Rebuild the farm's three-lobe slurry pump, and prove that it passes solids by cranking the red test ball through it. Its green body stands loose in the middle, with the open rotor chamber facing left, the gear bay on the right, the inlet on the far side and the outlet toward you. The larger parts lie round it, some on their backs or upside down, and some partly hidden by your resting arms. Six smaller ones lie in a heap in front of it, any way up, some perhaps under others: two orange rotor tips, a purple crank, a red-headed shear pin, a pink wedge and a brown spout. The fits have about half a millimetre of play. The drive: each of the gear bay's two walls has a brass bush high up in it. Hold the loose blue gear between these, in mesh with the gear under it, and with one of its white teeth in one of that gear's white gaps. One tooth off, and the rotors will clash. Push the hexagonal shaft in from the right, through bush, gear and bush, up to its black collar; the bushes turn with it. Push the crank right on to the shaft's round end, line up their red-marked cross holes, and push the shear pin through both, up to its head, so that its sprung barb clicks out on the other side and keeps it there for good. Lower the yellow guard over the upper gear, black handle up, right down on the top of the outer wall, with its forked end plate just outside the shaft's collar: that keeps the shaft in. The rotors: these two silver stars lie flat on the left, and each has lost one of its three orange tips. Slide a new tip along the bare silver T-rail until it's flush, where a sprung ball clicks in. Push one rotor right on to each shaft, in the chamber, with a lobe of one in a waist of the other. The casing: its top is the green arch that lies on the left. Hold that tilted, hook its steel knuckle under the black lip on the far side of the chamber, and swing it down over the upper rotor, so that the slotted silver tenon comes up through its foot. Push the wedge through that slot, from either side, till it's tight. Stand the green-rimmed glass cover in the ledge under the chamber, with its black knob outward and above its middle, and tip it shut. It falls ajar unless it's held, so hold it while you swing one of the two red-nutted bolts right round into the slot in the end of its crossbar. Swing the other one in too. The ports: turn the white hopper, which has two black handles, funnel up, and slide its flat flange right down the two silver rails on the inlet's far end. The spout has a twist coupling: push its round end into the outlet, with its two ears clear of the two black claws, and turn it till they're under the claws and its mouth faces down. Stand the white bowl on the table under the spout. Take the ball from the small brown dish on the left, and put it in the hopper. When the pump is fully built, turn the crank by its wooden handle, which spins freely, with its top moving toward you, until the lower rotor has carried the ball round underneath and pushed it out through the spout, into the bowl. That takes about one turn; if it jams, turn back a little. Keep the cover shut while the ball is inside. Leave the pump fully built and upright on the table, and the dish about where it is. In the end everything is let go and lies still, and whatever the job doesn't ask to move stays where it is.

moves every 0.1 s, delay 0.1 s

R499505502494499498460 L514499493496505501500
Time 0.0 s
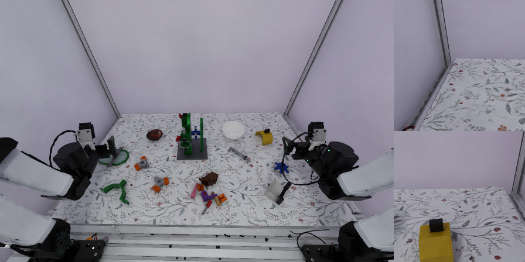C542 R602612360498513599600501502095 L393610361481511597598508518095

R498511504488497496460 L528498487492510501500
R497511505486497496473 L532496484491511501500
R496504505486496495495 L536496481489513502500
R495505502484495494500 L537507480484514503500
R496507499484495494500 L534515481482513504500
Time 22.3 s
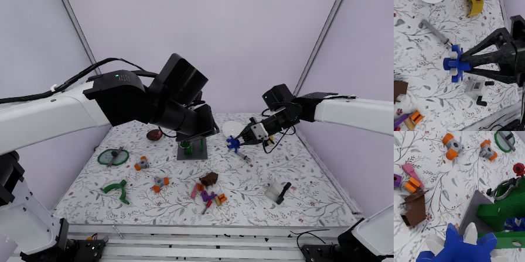C542 R530596337421561501459445572021 L509572325559569542580443481035

R485451495512491515490
R484450494512491514490
R485452494512491514490
R487454494512492513490
R489455495511492513490
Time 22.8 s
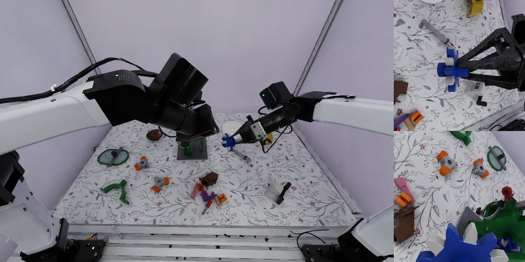C542 R526592336417556498458439567021 L509571325559569542580443481035

R490456495511493512490
R490456494510492512490
R490457494510493512490
R493459495509494511490
R495462496508495510490
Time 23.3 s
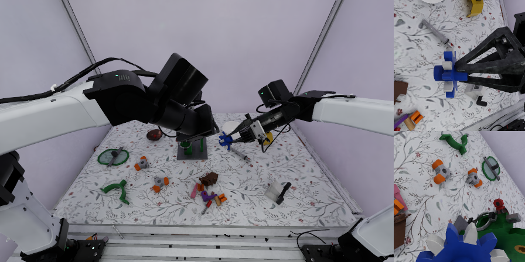C542 R523589335415552496457435562021 L509571325559569542580443481035

R497464497508496509490
R497464497508496509490
R497464497508496509490
R497464497508496509490
R498467497507496508490
R499475497505497506490
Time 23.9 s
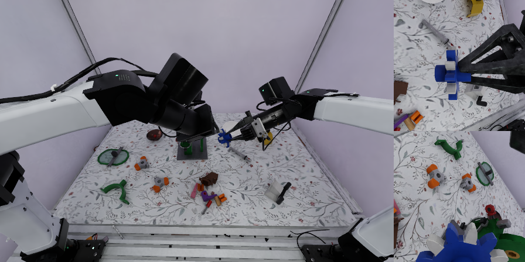C542 R522583334412548497460429558021 L509571325559569542580443481035

R500488498502498503490
hold
R501507501
R501507502
R501507502
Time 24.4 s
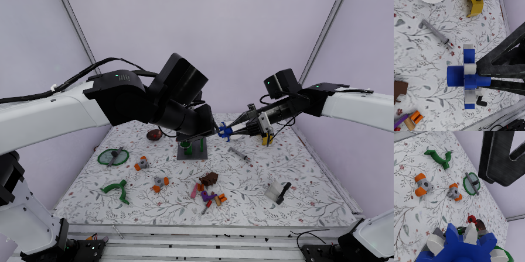C542 R521578333410544496461426554021 L509571325559569542580443481035

R501507502
R501507502
R501507502
R501507501
R501506501
R500506501
R500505500
R501504500
R501502500
hold
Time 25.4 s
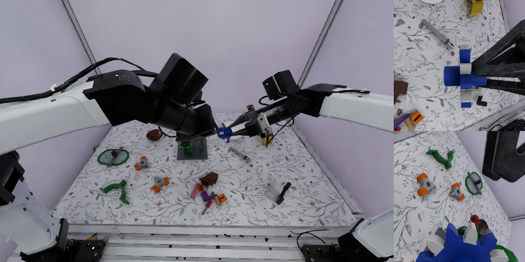C542 R521580333411545495460427556021 L509572325559569542580443481035

hold
L508507503
L514513506499499500500
L516515507
L516514508
L512509507
L511503507500498497500
L510502505500498497500
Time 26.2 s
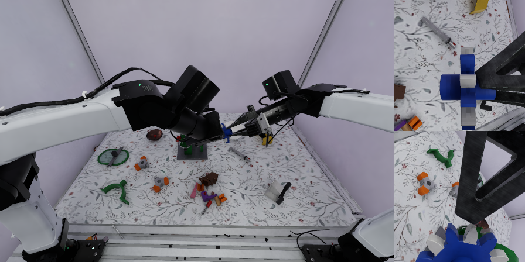C542 R521580334411545496460427556021 L515578327558571541581444481035

L509502505500498497500
L507503505
L506504506
L506504505
L505504504
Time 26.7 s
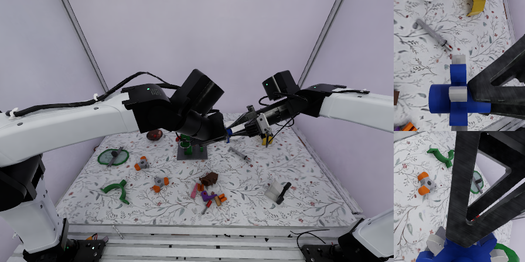C542 R522580334411545496460427556021 L517580329559569542580443481035

L504503503
L502501503
L501499502
L500498502
L500498502
L500498502
L500499502
L500499502
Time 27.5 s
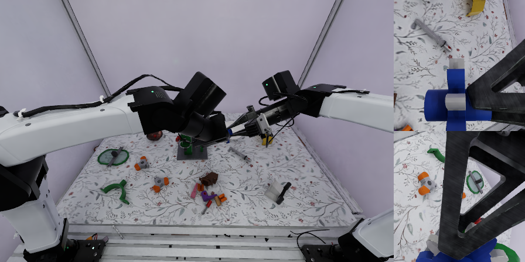C542 R522580334411545496460427556021 L518581329559569542580443481035

hold
hold
hold
L499500501500500500465
L499500501500500500465
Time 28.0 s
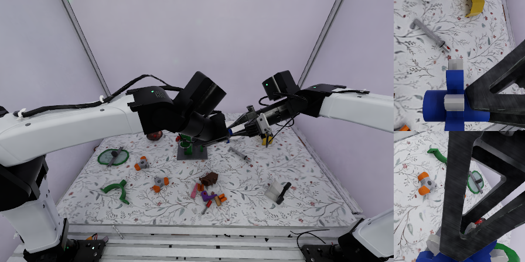C542 R522580334411545496460427556021 L519581329559569542580442482027

L499500501500500500482
L500499500500500500492
L500499500500501500492
L500499500500500500492
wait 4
R500499500500500500524
R500499500500500500524
R500499500500500500522
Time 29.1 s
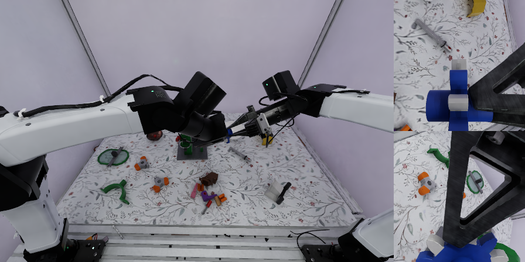C542 R522580334411545496460427556032 L518581329559569542580443483010

hold
hold
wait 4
R513493501
R526487501
R537486502498503500500
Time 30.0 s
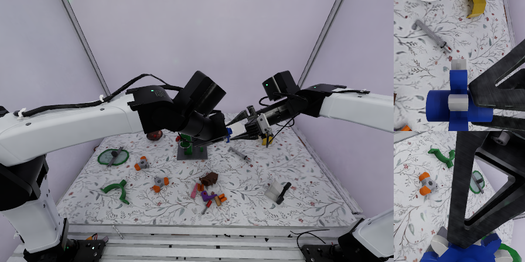C542 R524581334412547496460429558044 L518581330559569542580443483010

R542484503496505501500
R533493499492508502500 L493505512503498506492
R524502498489510502500 L485509525506494512492
R513506497490508503500 L483511527506494513492
R511513499487510503500 L474518536508491519492
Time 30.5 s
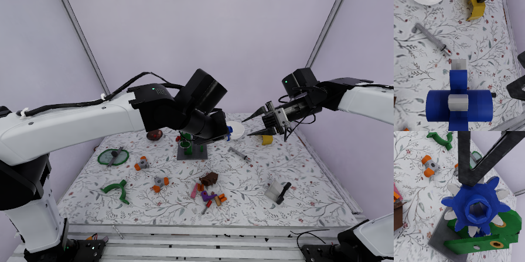C542 R537580337413549503466434567044 L518580332557569544581444483010

R512514506487513503500 L468522539508490522492
R511511507490511503500 L471519534508491520491
R512510509490513503500 L468519536508491522491
R513511511490515503500 L465520537509490524491
R511510509492513503500 L470515533508492521491
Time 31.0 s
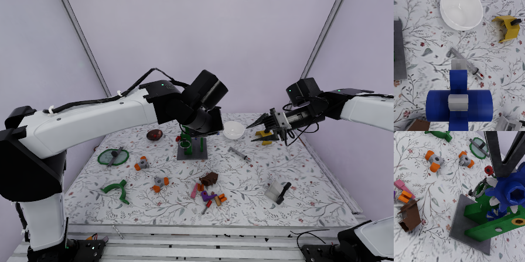C542 R542587337413549508479449583044 L512585345539574555591461488010

R513512511491514502500 L466518536508490523491
R514514513491516502500 L463519537508490525491
R513513512492514502500 L467515532508491522491
R515515512491515502500 L464517534508490524491
R515513514491516502500 L462517536509490525491
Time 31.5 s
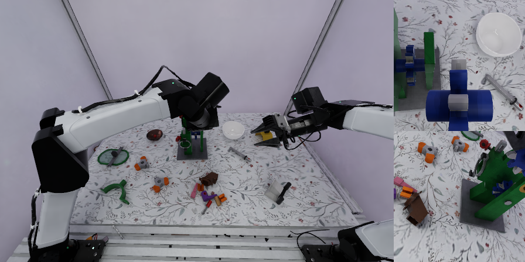C542 R547593339415550515494462592044 L505590357519574564598480494010

R513511513493514502500 L467512532508491522491
R515514513491516502500 L471510522505493518491
R516516514491518503500 L477506511503495514491
R520521515488521504500 L482502504502497510491
R521522516488522504500 L485501502502498509491
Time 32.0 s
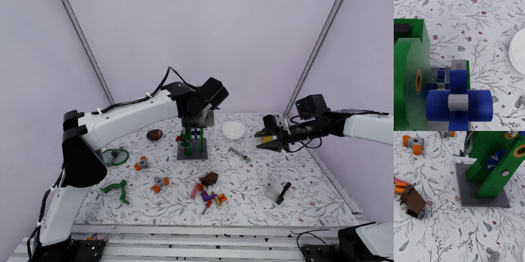C542 R553601342418552523513478597044 L500592365506572569600492500010

R520522517488523505500 L486502501501498508491
R520523517489523506500 L486502501501498508491
R519527515489523506500 L488502501501499507491
R519528516490523506500 L491502501501499505491
R518531516490523507500 L494502501500499503491
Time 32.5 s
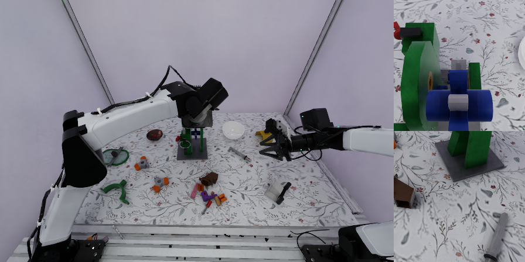C542 R559611344422553533537498593044 L498592365501571570600497501010

R517534515490523507500 L496503500
R516537515490523507500 L497503500
R514535514492521506500 L499502500
R513528514495518506500
R510515515499513504500
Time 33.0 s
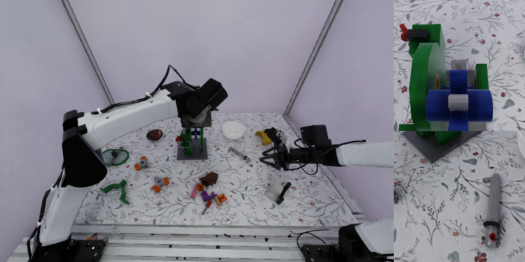C542 R564626344428555542559517579044 L496592365499571570600500501010

R509511515501511503500
R508509513501509503500
R508513509500508503500
R508514507499508502500
R507512507500507502500
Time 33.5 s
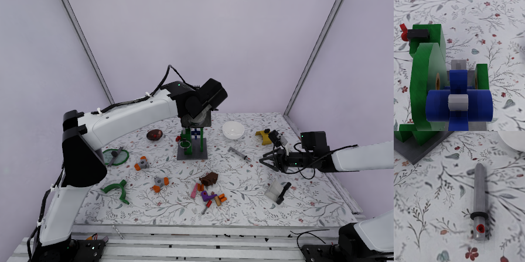C542 R567631346431554548567524571044 L496592365499571570600500501010

R506510507501506501500
R506511507501506501500
R506511507501506501500
R506508506501505501500
R505505506502504500500
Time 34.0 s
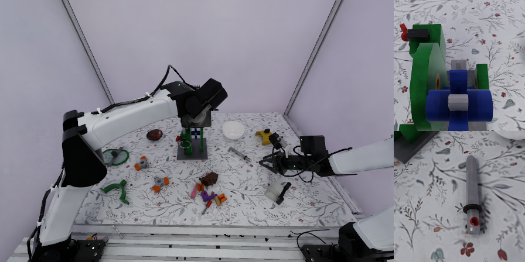C542 R568635347432554550570528565044 L496592365499571570600500501010

R504502506503503499500
R504503505503502499500
R503503504503501499500
R503503504503501499500
R503503503
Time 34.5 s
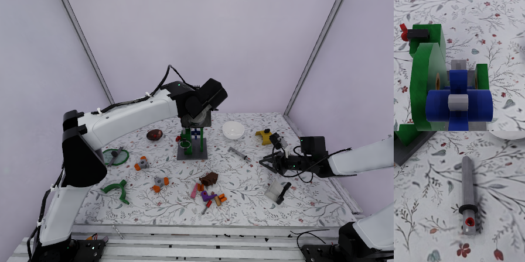C542 R568635347433553551571528564044 L496592365499571570600500501010

R502502503
R501500502
hold
hold
hold
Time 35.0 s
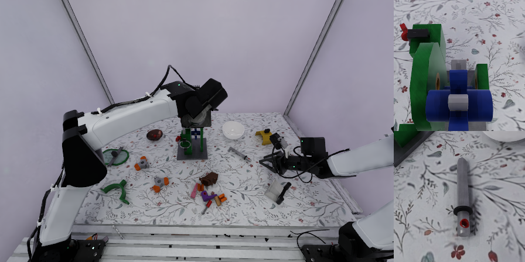C542 R569635348434553553572526564044 L496592365499571570600500501010

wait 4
L500503504
L500505508499500500491
L500508511
L500508513498500499491
L501501511
L502494510501501497491
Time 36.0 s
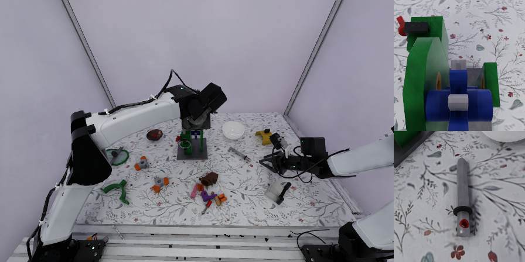C542 R569635348434553553572526564044 L495598367496574568600502503010

L502491509502501497491
L501490509502501497491
L501492510502501497491
L500493511503501498491
L500493510503501498491
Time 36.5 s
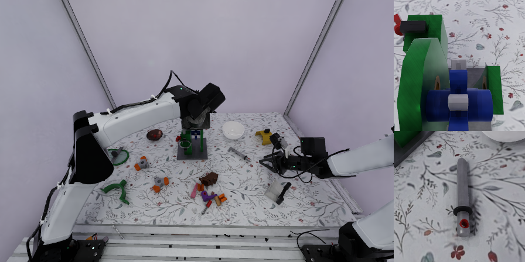C542 R569635348434553553572526564044 L495599368497574567600501503010

L500494509502501499491
L500495506
L500495505
L500494505
L500494505
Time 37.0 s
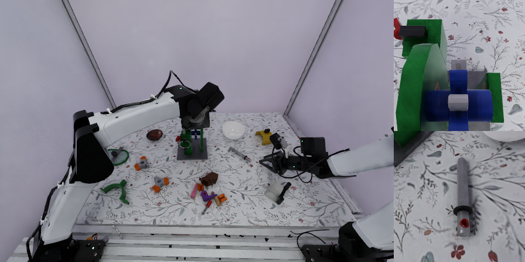C542 R569635348434553553572526564044 L495599370498574568600500503010

L500493505
L500493504
L500494503
L500496501
L500497500
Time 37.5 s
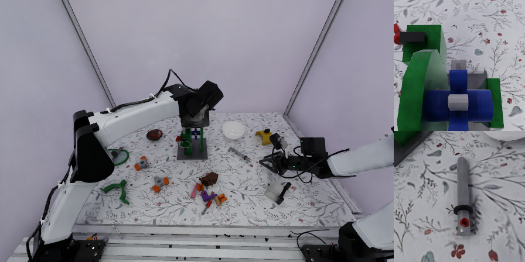C542 R569635348434553553572526564044 L495598371499574568600500502010

L500497500
L500497500
L500497500
L500497500
L500497500
L500497500
L500497500
L500497500
L500497500
L500500500
L500503500
L500506500
L499510500
L498511499
L497513498
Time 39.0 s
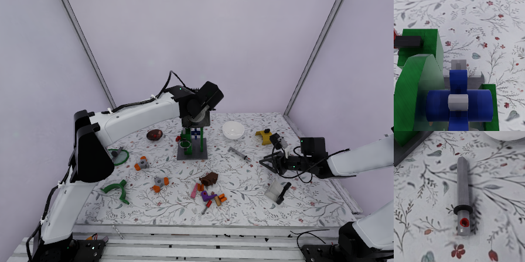C542 R569635348434553553572526564044 L496598372500571570600498503010

L496513496498501502491
L496512495497501502491
L496512494496502503491
L495512493496502503491
L495512493496502503491
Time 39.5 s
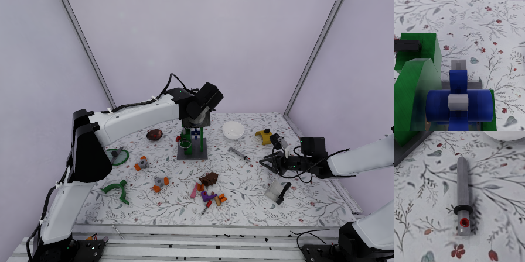C542 R569635348434553553572526564044 L497599373500570572600496503010

L495512493496502504491
L495511493495502504491
L495511493495501504491
L496511493495501504491
L496511493495501504491
